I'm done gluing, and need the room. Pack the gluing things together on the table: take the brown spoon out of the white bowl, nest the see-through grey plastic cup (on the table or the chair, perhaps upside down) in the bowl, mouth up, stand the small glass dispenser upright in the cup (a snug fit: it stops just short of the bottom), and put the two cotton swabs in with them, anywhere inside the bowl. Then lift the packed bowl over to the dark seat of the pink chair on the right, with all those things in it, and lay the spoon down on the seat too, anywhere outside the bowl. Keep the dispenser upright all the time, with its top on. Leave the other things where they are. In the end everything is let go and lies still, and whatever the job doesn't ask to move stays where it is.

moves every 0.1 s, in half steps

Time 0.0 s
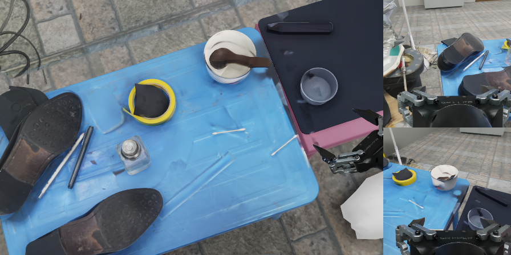C573 R573770331449562560577502563104e626727200 L424770262486560579599501517104e495730135

L518504524497506503471
L538506546492512503471
Re532472506 L553502562494516504478e426502494
Re542462509 L550500563493516506494e418502497
R500504496 L555506558492516503500
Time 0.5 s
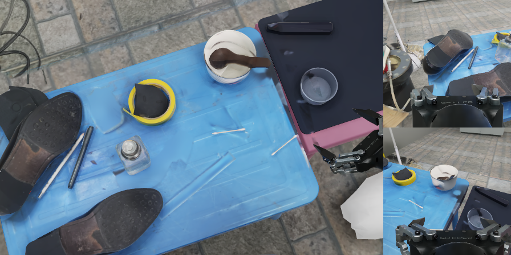C573 R573770331449562560577502564104e630723200 L433773273491566575600505507075e480730135

L534498540497510503500
Re533470511 L533500542494512504500e353442485
Re541460512 L541506550489518504500
R499504497 L557514548486526507500
L552512550485528509500e283406578
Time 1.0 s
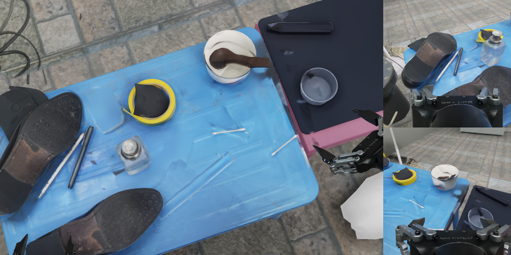C573 R573770330449562559577502564104e633720201 L443774285500571571599508493075e442718140

Re528472511 L550510554482530509500e284396618
Re534466513 L526506534487520509500
R502502496 L525504536487520509500
L538508546483526508500e391434637
R484490521497496497460 L534502560483534514500e386406670
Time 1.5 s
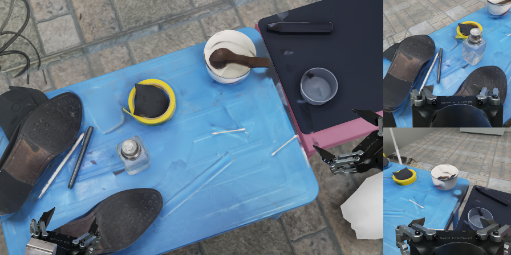C573 R572770331449563559577503564099e638716206 L454776294509579561596510472075e410703164

R470482541494494493460e561504592 L537506563477538516500e398388697
R456472557496488489460e574506631 L530508560474538519500e406362712
R453480553493486486468 L517510559471540524500e418342724
R460482554494488489480 L503512554470540528500e432324724
R462496549491484482490 L489512552467546533500e449296739
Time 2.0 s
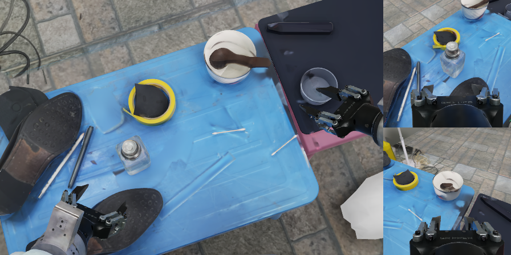C573 R562764344450571550571500571044e655710240 L469776302522581554589505455075e400696188

R464504554486482478500e551358719 L476514553464548539500e470276746
R476504542491486482500e520392657 L454512543468540540500e487282710
R481508542491486482500 L440510545467540542500e512284702
R471514544485482480500 L442504550470540541500e538302689
R470510556487480476500 L457498559475536535500e558344666
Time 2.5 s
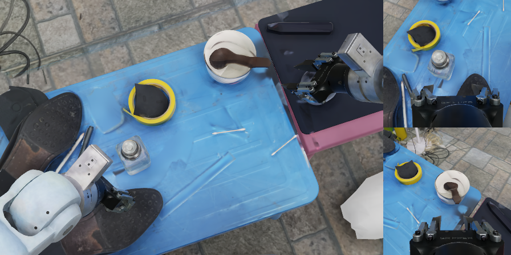C573 R554763356456583534558498581043e658684281 L471779310520594527569507428075e399667227

R473522545491482485500 L481494555484528521500
R481524522493488492500e471480562 L498502523492514507500
R492512512496498494500 L495500511e523462526
R503502499495502491500 Le522456519
R495502502494500489500e466422550 L497500505498504504500
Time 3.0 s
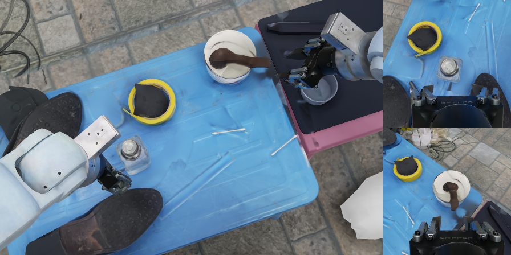C573 R550766360457586527552499585043e652676295 L470778314517596521561506421075e408653242

R489506510490494484500e432372585 L505502513493510506500
R497502530490490478500e410342595 L512502521490516507500e553458562
R521500549494494475500e405344582 L511500525493514506500e560450561
R525498551500496480500e422388550 L502498521493510506500
R508506521498498490500 L500500513494508504500
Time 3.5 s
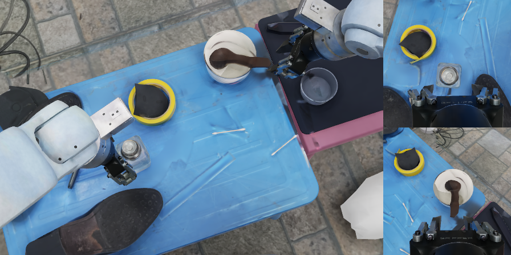C573 R547766365466592519545499589043e635652311 L473779317515598511552502414075e418645253

R500508509496498494500 L502500514497508503500e543470531
R498508510496496494500e446452526 L504500511497506503500e550462534
R494504513496496494500e436442528 L499500513497506505500
R501504516497496492500 L501500512496508505500
R500506513498498495500 L504500511497508503500e533486524
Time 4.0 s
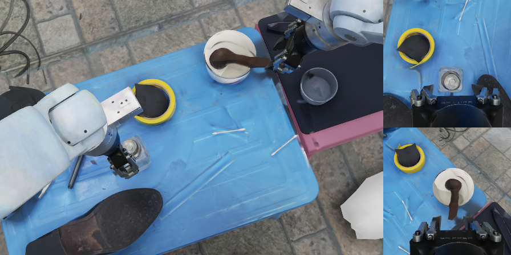C573 R546767367469594514542500591043e625644316 L474779319513599507547500411075e426640260

R500506509e465474513 L503500508e524486515
R498502504e472476507 L497500503
R505502504
R504502502
hold
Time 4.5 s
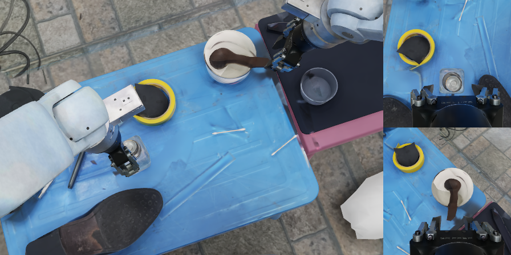C573 R546767368470594514542500591043e621641317 L474779320513599507545500411075e429639262

hold
hold
hold
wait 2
R497508501500510500493 L503516503500504500494
R495516502500520500493 L506534505498508499494
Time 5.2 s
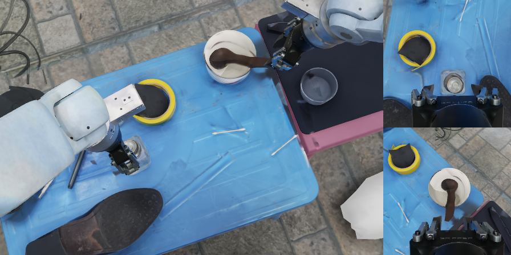C573 R546768369471594516547499588039e620641318 L474781321513599507543500410072e429640263

R491526496498522499495e470494517 L509542500498508499495
R489530495498522499500e462492520 L506540501
R491538500499512497500 L506536501
R489544499 L504536500
R493526506500500500464 L503522499500500500460
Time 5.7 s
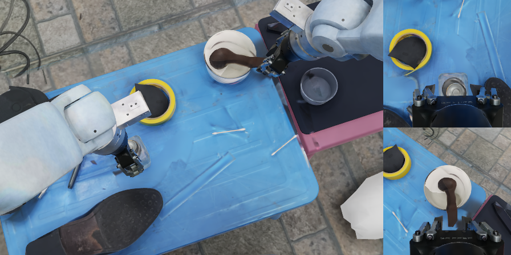C573 R543776368474595519557500582037e614642322 L476789322514599506541500409069e431646267

R498508504500500500464 L500510500500500500460
R498498504502500501475e493494501 L500502500500500500460
R499498502500500500483 L500502500500502500460
R500500500500500500483 L500502500500502500460
R500500500500500500483 L500502500500500500460
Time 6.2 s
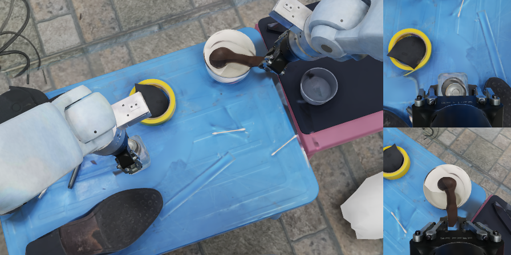C573 R543777368474595519557500582018e612642323 L476790322514599506541500409054e431646267

R499478502 L500478500
R499454502 L500452500
R496428498 L501420503
R497418497 L502404505e493446457
R496438498e489446471 L503436503e497464472
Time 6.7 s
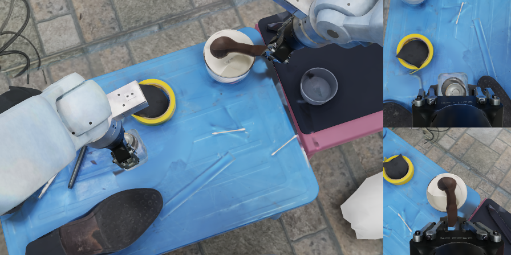C573 R543763369474595519557499582018e616635317 L475776321513599506541500409054e430638262

R498468499e473452483 L505474504
R506486496 L503496497
R503490497
R500490496e477474492 L502496501
R500488496e469468490 L502496501e514488504
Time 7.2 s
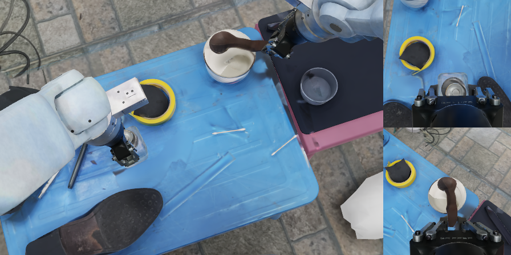C573 R543759369473594519558500582018e611628315 L476774322513599506541500409054e430637261

R503488497 L500496500e516486503
R503494497
R500498496
Re483488499
Re483488499
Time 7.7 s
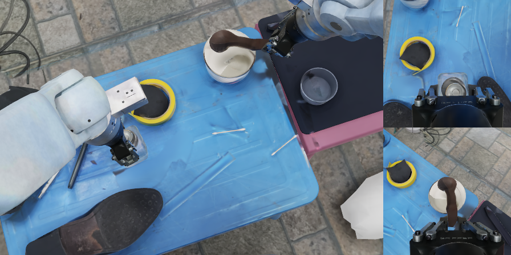C573 R543757369474595519557500582018e609625313 L476774322513599506541500409054e432635261

hold
hold
hold
hold
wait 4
R521504503505508504490
